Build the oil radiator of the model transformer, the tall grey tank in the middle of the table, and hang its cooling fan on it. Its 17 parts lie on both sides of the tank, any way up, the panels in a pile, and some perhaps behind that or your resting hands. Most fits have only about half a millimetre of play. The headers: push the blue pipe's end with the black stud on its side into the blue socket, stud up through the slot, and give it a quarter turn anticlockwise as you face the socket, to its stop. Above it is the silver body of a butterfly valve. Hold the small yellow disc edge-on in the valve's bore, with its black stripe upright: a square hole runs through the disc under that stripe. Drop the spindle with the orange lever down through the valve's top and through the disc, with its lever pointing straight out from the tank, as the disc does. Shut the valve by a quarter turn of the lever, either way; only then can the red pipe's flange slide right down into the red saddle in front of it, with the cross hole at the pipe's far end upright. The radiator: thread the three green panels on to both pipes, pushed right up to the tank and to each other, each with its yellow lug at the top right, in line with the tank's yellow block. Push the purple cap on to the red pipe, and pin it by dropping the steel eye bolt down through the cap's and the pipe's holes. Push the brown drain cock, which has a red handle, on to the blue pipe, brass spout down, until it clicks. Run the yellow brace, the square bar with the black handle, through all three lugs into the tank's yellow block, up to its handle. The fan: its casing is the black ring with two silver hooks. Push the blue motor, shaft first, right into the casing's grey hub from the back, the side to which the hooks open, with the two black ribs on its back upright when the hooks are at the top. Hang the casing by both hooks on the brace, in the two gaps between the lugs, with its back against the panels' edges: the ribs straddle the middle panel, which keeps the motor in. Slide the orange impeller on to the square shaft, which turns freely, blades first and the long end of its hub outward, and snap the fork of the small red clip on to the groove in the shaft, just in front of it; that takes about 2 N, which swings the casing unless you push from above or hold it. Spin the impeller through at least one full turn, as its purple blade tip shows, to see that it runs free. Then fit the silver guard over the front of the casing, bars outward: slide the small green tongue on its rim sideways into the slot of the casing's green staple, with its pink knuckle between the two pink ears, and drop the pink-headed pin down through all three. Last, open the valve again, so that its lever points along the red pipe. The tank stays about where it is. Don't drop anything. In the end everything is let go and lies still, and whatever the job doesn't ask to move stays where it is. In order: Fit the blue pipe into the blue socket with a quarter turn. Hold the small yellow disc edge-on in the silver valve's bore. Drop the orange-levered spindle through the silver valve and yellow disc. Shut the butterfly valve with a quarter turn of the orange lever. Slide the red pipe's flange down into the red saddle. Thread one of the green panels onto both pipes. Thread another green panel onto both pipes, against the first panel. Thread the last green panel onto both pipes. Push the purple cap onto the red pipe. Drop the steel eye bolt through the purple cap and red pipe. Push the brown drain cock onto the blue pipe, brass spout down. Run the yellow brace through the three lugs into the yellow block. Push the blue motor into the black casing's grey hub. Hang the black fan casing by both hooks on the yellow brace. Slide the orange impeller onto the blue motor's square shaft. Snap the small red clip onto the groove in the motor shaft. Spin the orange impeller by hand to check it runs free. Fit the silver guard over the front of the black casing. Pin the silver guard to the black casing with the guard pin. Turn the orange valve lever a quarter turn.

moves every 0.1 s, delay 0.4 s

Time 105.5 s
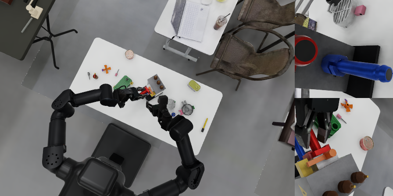C585 R507773273468574559595527518069e551737167 L494800289571567519451528582049e377745259

L499491509e508455510
L499491511
L497495510
L496499507e502482503
L497499505
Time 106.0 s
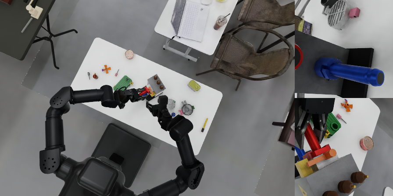C585 R507773273468574559595527518069e551737167 L494802287571568518452528584049e378733263

L496502503
L498502500
L499502500
hold
hold
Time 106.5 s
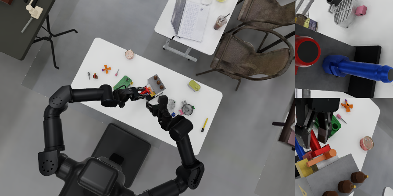C585 R507773273468574559595527518069e551737167 L494799290571567520451527583049e379726264

hold
L494494498
L488488496
L479481496
L475476495
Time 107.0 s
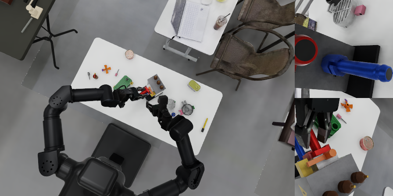C585 R507773273468574559595527518069e551737167 L494800289571568520451527583049e378725264

L474474496499499499500
L475475496497499498500
L483487500492497494500
L491498504487495489500
L493507506485494489508
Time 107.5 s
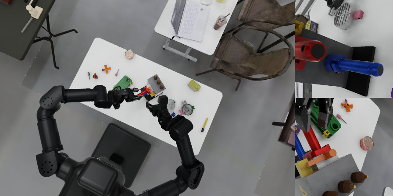C585 R507773273468574559595527518069e551737167 L485792286571568519451528583049e370722264

L492509507484494490508
L493507506485495489509
L492508507485494489505
L492509507484494490506
L493509507485494490500
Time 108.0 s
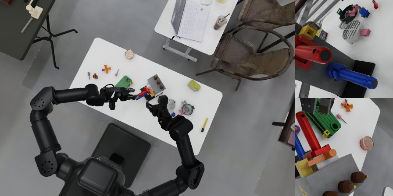C585 R507773273468574559595527518069e551737167 L480788286580559510453551572053e360723261

L493508507485494490506
L492509506485493490500
L492509507485493490506
L492510506485493490505
L493510506485492491507
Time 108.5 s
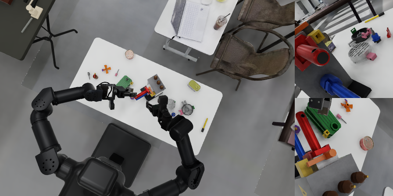C585 R507773273468574559595527518069e551737167 L477790288590543503461578550063e357728259

L494510504485492491505
L494509505486491491506
L493509505485491492500
L493509504485491492506
L494509505486490492500
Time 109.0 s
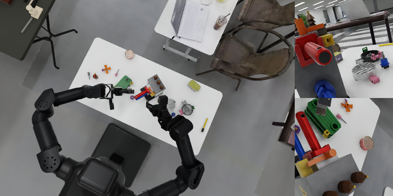C585 R507773273468574559595527518069e551737167 L475793291596528505472593524071e355734257

L494509504486489492507
L494509504485489492505
L494509502486490494506
L495508503488491495500
L496505501491493496500
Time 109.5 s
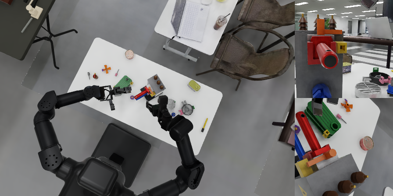C585 R507773273468574559595527518069e551737167 L472796294598513518488599492080e354740255

L496505502492493496500
L495505503490492495500
L495506503491492497500
L498504500495496499500
hold
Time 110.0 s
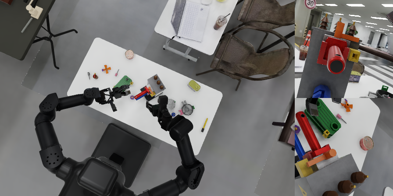C585 R507773273468574559595527518070e551737167 L470799296595508531502595470087e353744252

hold
hold
L497503502494495498506
L494505505488490496506
L494507504486488496507
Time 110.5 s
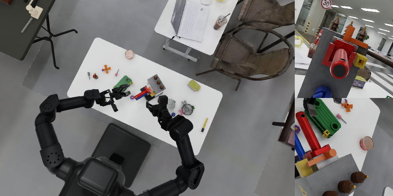C585 R507773273468574559595527518070e551737167 L469800297592508538508592461087e352746251

L494507504486487496500
L494507503486488496500
L494508503486488497500
L494507504486487499500
L495506503485488499500
L495505503486488499500
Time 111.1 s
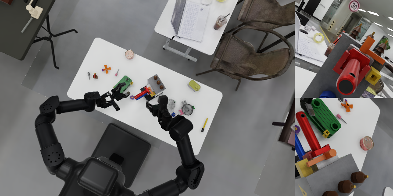C585 R507773273468574559595527518070e551737167 L466803300584512553523580445095e351748249

L494506505486488500500
L496506504486488500500
L497504504486488500500
L497505503485489501500
L496504504485489502500
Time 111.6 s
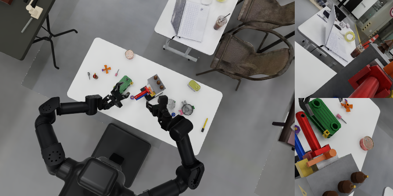C585 R507773273468574559595527518070e551737167 L462808303570527566539563433095e351749249

L497503506486489502500
L498502506486490502500
L496504507485490502500
L495503509485490503500
L495503509485491504500
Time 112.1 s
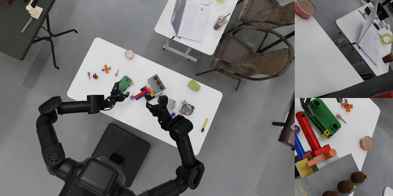C585 R507773273468574559595527518070e551737167 L458812304554547570552546428095e353749250

L496503509485492504500
L496504509484492504500
L495504509484493504500
L495503510484493504500
L495503510485493505500
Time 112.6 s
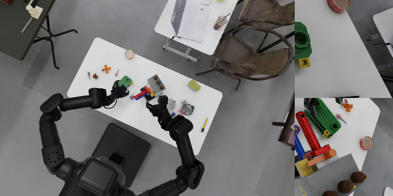C585 R507773273468574559595527518070e551737167 L455817306537572559564526428095e359747253

L499500508491496503500
L500500506493497502500
L497503503490496503500
L497503505489496503500
L499500505494497501500
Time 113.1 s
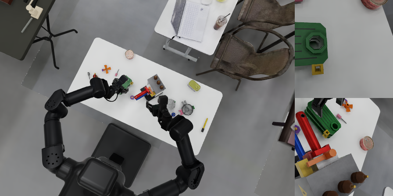C585 R507773273468574559595527518070e551737167 L452820309525589539571511431095e368745257

L499501505494497502500
L497504503490497503500
L499501504494498502500
L500499503
hold
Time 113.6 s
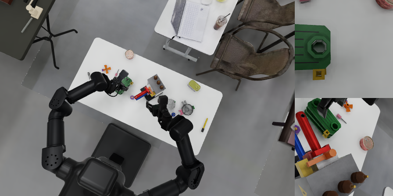C585 R507773273468574559595527518070e551737167 L450822310519595526575503434095e376743260

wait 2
L501506501
L502510503
L503515504500501500500
L503518505500502501500
L503518504
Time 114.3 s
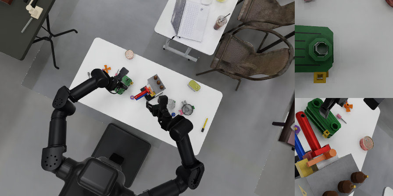C585 R507773273468574559595527518070e551737167 L450823311516597520576500435095e381741261

L504514503
L502509502
L501509502
L501509502
L501509501
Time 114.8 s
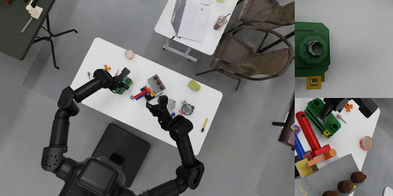C585 R507773273468574559595527518070e551737167 L451830313516597519575501434095e387743260

L501508501
L501508501
L501508501
L501507500
L500504500500500500470
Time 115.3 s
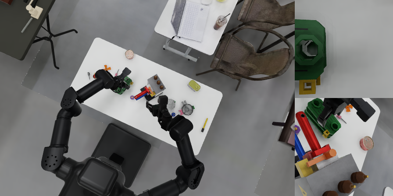C585 R507773273468574559595527518070e551737167 L452834314516597519575501434095e390744259

L500502500500500500470
L500501500501500500478
L500501500501500500490
L500501500500500499490
L500501500500500499490
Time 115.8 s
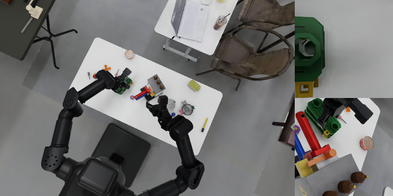C585 R507773273468574559595527518070e551737167 L453837314516597519575501434088e392744259

hold
hold
hold
hold
L499492500
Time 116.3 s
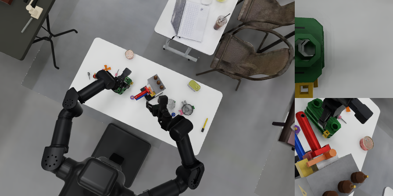C585 R507773273468574559595527518070e551737167 L453837314516597520575501434076e391744259

L499483500
L501472497502500494490
L504465494505500488490
L500473490507499485490
L500483486508499483490
L499488483508499482490
L498488483508499483490
L498487482507499483490
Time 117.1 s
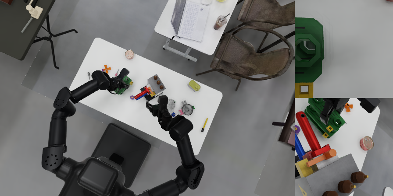C585 R507773273468574559595527518070e551737167 L454826313526593524575496434076e378744259

L500486482507500483490
L500486481508500483490
L500486480508500483490
L501486476508500484490
L502485474509500484490
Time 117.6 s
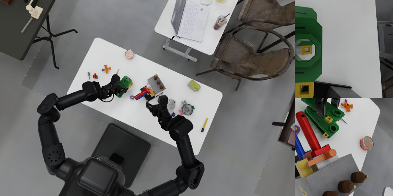C585 R507773273468574559595527518070e551737167 L455818306554575538573482434076e354748251

L506485469511501485490
L508487466512501487490
L505494476506501493490
L508497477507501494490
L513489475514499491490
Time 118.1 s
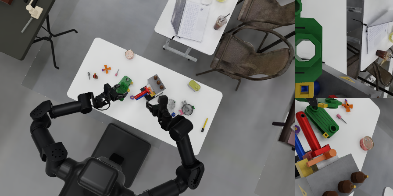C585 R507773273468574559595527518070e551737167 L457808297573547550566473430076e342751241

L514498471514500489490
L512504478514501490490
L510508486514501491490
L509508490515502490490
L509509492515502490490
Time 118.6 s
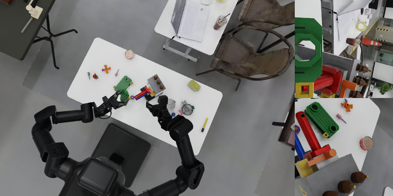C585 R507773273468574559595527518070e551737167 L462802284579522557561479423076e342758235

L508510494515502491490
L510508496514502491490
L510506500512501492490
L509504501509500494490
L507501503504499497490
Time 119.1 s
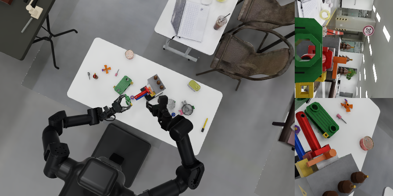C585 R507773273468574559595527518070e551737167 L467804278583490555554491417076e353772229

L507498505
L507496506
L507496506
L506496505501500499490
L503497504
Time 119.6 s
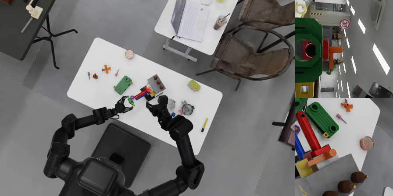C585 R507773273468574559595527518070e551737167 L471808277582474551552499415076e367780224

L501496503
L500496502
L500496502
L500496501
L500496502
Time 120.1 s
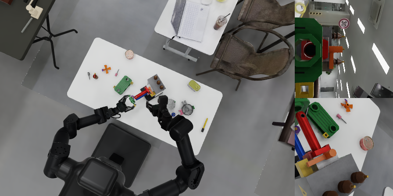C585 R507773273468574559595527518070e551737167 L473808278582474551552499415076e370781224

L500497501
L500498501
hold
hold
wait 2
L501500499
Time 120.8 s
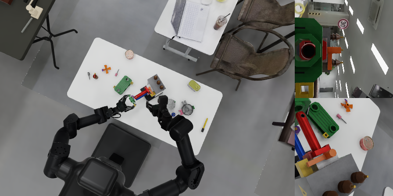C585 R507773273468574559595527518070e551737167 L473807278582473551552499415076e370781224

L502500499500499501490
L504500500
L504500501
L504501503
L505501503
L505501503
L505501503
L504502503
L504502503
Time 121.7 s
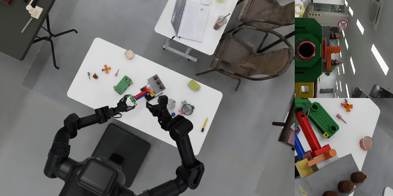C585 R507773273468574559595527518070e551737167 L475806279582473551553499415076e371781225

L505501503
L505500503
L505501503
L505501503
L506500503
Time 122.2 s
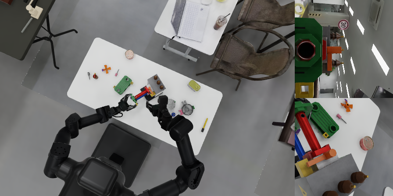C585 R507773273468574559595527518070e551737167 L477806280582473551553499415076e373781225

L506500504
L506500504
L506500504
L506500504
L506500504
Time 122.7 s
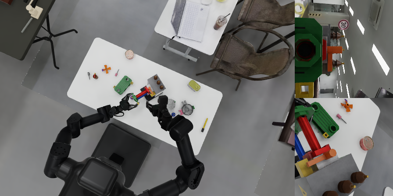C585 R507773273468574559595527518070e551737167 L479806282582474551553499415076e376781225

L506500504
L507500504
L506501504
L506501504
L506500504
